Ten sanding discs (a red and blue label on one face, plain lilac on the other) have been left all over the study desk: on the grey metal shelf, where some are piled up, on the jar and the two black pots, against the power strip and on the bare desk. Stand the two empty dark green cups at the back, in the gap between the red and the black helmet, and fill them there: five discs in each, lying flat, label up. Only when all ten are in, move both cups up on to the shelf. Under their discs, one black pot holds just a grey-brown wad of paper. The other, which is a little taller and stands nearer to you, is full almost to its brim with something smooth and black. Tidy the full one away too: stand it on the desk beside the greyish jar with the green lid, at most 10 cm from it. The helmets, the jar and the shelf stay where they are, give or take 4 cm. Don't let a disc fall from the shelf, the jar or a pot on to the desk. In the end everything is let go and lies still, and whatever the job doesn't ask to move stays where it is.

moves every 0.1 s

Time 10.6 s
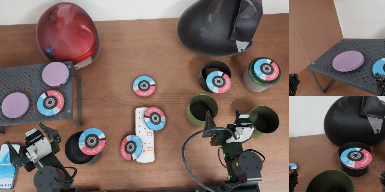C569 R558683307491511599599513508091 L408674288433501574571528565092

R509503500493505499474 L512502504499504498492
R519506500486509497474 L524504508497507496492
R534505501476517497460 L540504512496511493482
R545499502471523497469 L546501511496511490485
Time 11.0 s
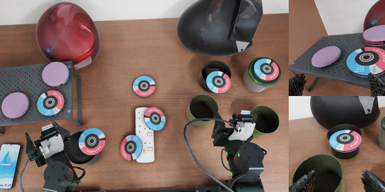C569 R564690306501536593599512495044 L421678293447510584582531548073

R550499502468526499482 L554498512496511487477
R552500503467528500500 L558498514496511485483
R551500503469529503500 L564499517496513483480
R550501504471529505500 L567499518495515482487
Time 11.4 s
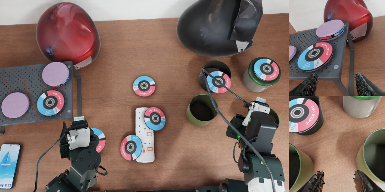C569 R579695305522574564593503465034 L443682299468527591592530524044

R539503505482523504500 L572500520493518482487
R526505506492516502500 L578502522491522483492
R514501503498509501500 L584504522489526484495
R510495504501506499500 L588506521487529487500
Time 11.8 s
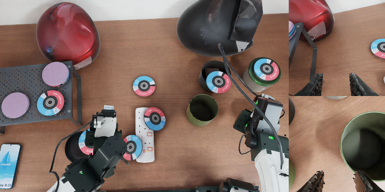C569 R585700304526584547587500451034 L467686306492541591598521500033

R508490506503504499500 L590507520486532489500
R507490506503504498500 L591506519486534491500
R507490506503503498500 L592507518485536495500
R506490506503503498500 L593507517486538497500
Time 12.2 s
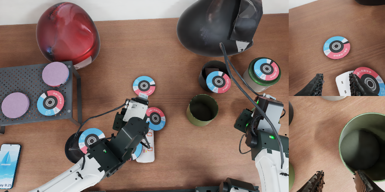C569 R586699305527584548587500450034 L494690314522556580594511466033

R505492505503502499500 L594505516486539498500
R504495503 L593505515487539499500
R502498502 L586505514488537500500
L580507513489536500500
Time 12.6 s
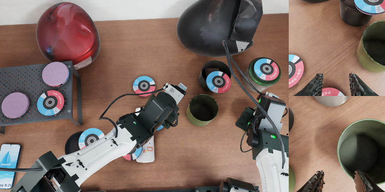C569 R587698306529582549586501449034 L522695320546569557575504434033

L559509509492528500500
L541509506496520499500
L521504502498512498500
L511499502500507498500
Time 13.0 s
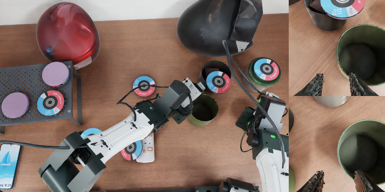C569 R587697306529582549586501449034 L534700321554572543562500421033

L506494503501504498500
L505494505501503498500
L504494505501502498500
L504494506
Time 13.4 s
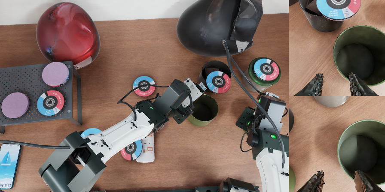C569 R587697306529582549586501449034 L535699321556572541560500420033

L502496505
L501498503
hold
hold
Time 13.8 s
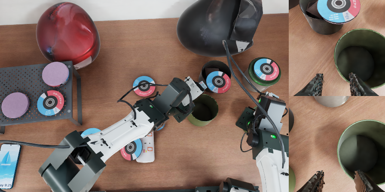C569 R587697306529582549586501449034 L535698321557571541559500419033

hold
R504506507 L509506506
R508512514 L518512510500501500500
R509520515 L522518513
R507522512 L521518511
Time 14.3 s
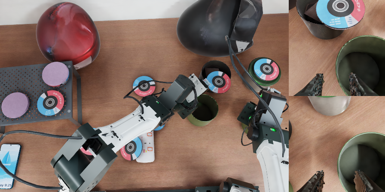C569 R591700312531581551585501447034 L540703326557572541559499419033

R505522509497498501500 L519514508
R503521505496498501500 L517510506
R500518501496498501500 L513506503
R499516498497498501500 L510507500
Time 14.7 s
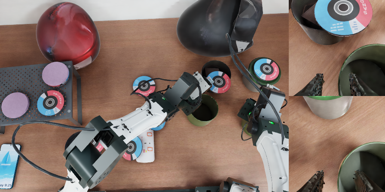C569 R593704316531581550585501447034 L543707330557572541559499419033

R499515498 L508507499
R498518496497498501500 L508508498
R497521493496498502500 L507509498
R496522491495498502500 L507508498
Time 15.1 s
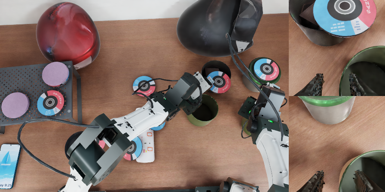C569 R594705318532580552585501447034 L544709331557571541559499419033

R496522491495498502500 L507508498
R495520492495498502500 L507507497
R495518491495498502500 L505504497
R495515490496498502500 L505502496
